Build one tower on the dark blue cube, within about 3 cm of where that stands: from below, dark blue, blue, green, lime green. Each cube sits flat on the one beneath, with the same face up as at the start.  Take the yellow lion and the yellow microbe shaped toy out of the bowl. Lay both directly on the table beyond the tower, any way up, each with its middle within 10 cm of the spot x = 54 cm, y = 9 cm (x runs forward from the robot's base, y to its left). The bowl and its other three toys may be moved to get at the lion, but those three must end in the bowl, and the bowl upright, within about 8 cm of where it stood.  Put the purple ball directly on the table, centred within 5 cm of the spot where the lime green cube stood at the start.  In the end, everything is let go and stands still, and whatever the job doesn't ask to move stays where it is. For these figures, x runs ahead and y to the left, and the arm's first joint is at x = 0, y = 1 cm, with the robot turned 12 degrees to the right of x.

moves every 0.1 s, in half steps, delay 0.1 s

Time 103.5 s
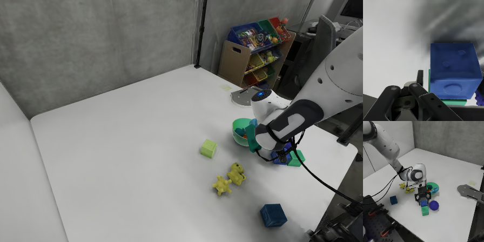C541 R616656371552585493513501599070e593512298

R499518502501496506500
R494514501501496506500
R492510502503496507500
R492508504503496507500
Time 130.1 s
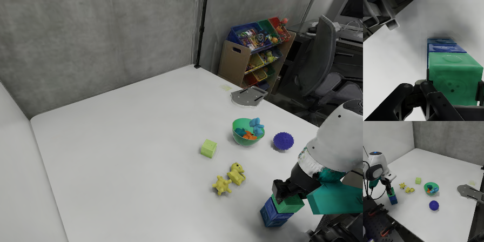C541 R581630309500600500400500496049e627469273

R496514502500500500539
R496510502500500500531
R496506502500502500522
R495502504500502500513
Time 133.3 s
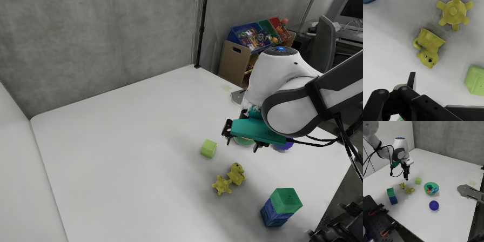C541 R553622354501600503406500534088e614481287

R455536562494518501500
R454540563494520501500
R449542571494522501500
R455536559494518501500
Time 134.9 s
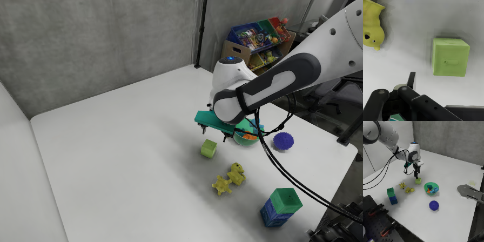C541 R538639380502600503412500547088e600507303

R484516509492500504500
R487512505492500504500
R490508500492500504500
R492504497492500504500
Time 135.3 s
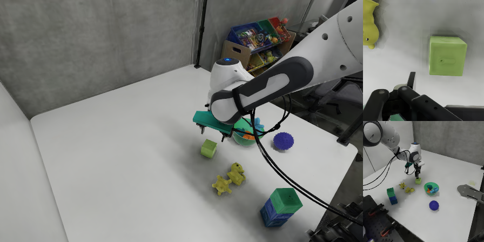C541 R537641382502600503412500547088e599509304

R493502495492500504500
R493500495492500504500
R495500494492500504500
R493500495493500503500
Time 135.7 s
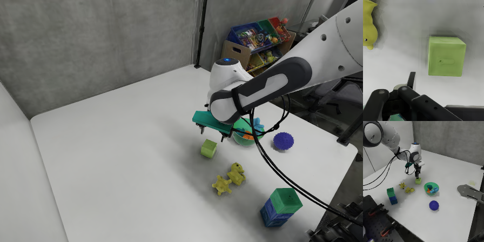C541 R536641381501600502412500548088e599510305

R497502498
hold
hold
hold
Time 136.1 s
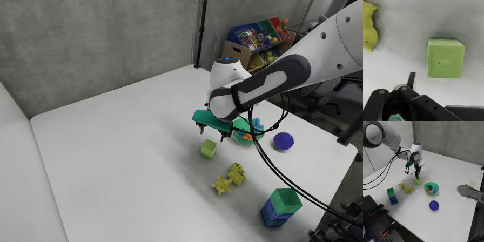C541 R536641381501600500412501548088e599510305

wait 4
R499518497
R498538496500502500500
R498558496
R496566499
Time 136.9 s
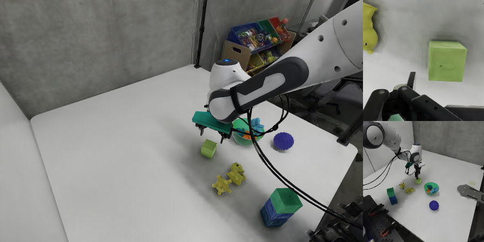C541 R536644380501600499412502548088e599513306

R492562504503504502500
R490554508505504503500
R488536511505504503500
R488528511505504503500
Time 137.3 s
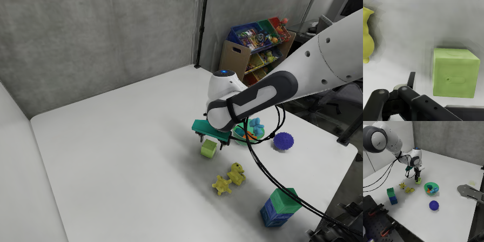C541 R537653379502600497412503548088e597517307

R488522511507504505500
R490522510507504505500
R492522509505504503500
R492524509505504503500
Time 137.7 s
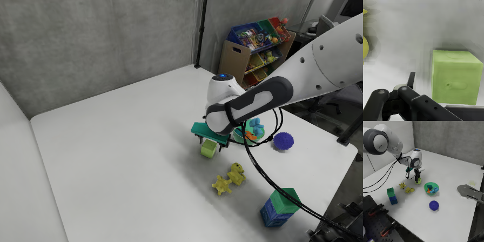C541 R536656379502600497412503548088e597520308

R490524510505502503500
R490520510505502503500
R490514510507502505500
R492508509507504505500
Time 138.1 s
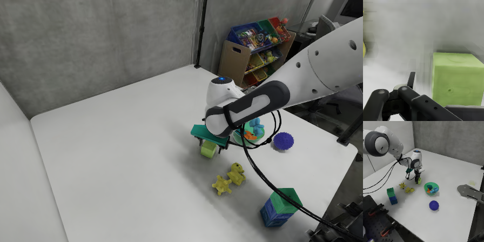C541 R536658379502600497412503548088e596522308

R492504509507504505500
R493502507505504503500
R493502507505504503500
R497502505
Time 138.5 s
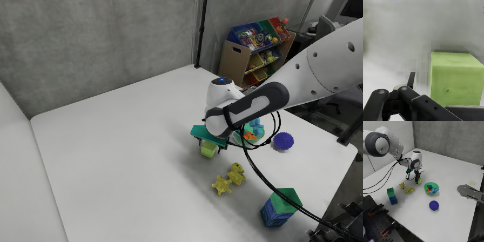C541 R536658380501600499412502548088e596523308

R498504503
hold
hold
hold
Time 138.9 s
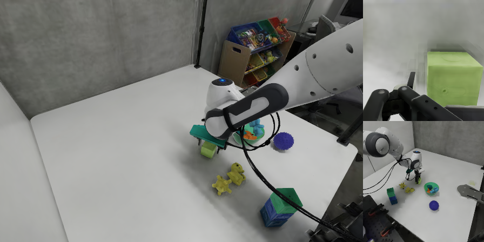C541 R535659380500600500413500550088e596523308

hold
hold
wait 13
R501498498500498500460
R501498498500498500460
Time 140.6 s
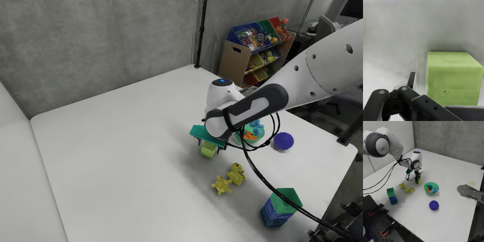C541 R535659380500600500413500550084e596523308

R501498498500498500460
R501496498500498500460
R502496501500498500460
R502496501500500500460
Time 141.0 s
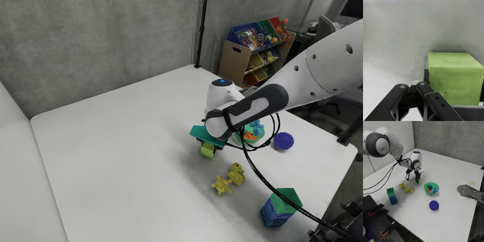C541 R535659380500600500413500549049e596523308

R502498501500500500460
R503500499500500500460
R500500500500500500460
hold
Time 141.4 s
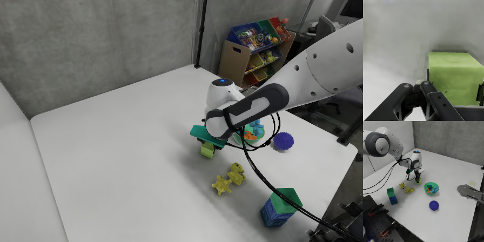C541 R535659380500600500413500549049e596522308

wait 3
R501478498
R505458493
R518430474500498500490
R532408454500496500490
R549396425498486499490
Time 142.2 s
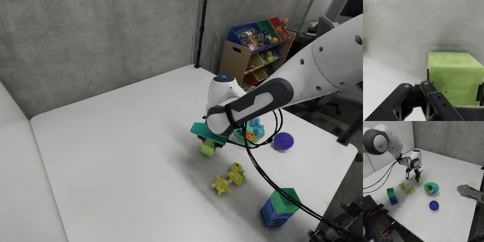C541 R536652379500600500413500549049e598515306

R562392402498476499490
R575396384498470499490
R582400377499466497490
R579414384501470498490
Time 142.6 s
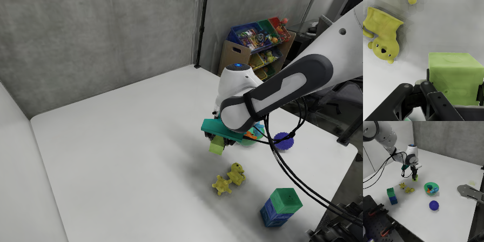C541 R544638366500600500407500537049e604498300

R573426397500472500490
R566436407500476500490
R547454438502484501490
R544458443502484501490
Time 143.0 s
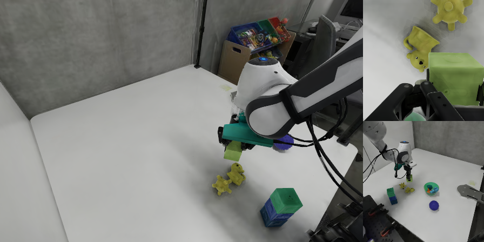C541 R553628352501600499403501525049e612484291

R542458442502482501490
R544454436502480501490
R533460452502484501490
R535458449502484501490
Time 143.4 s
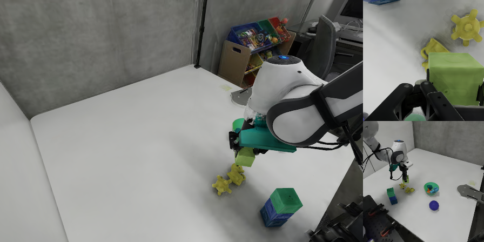C541 R558624344501600499401501516049e617478286

R537456446502482501490
R543454437502480501490
R532462454502486504490
R534460450502486504490
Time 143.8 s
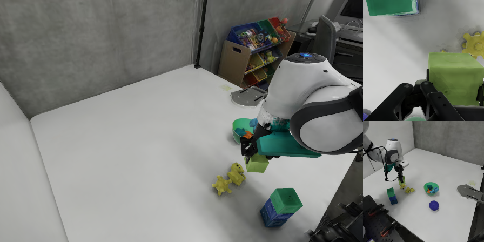C541 R565619334502600499400502506049e624472278

R536460447502484504490
R543460437503482502490
R532466454503486502490
R533470452502492504490
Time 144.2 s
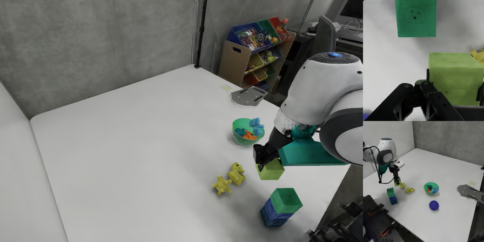C541 R572615325502600499400502498049e631467271

R530476453
R527482453
R523482455
R513484467
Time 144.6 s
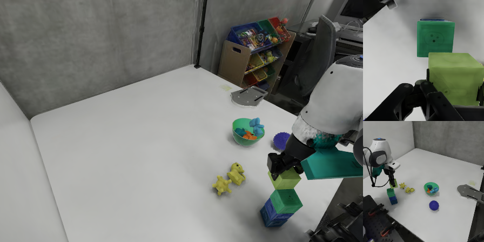C541 R578614317502600499400502495049e637465265

R507488476
R500494483502504504490
R496498485501506503490
R493498488501506503490
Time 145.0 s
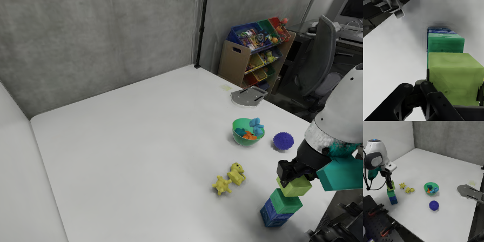C541 R581614313502600500400502494049e640464262

R492498490501506503490
R491498492501506506490
R490498490501506506490
R487496494501506506490
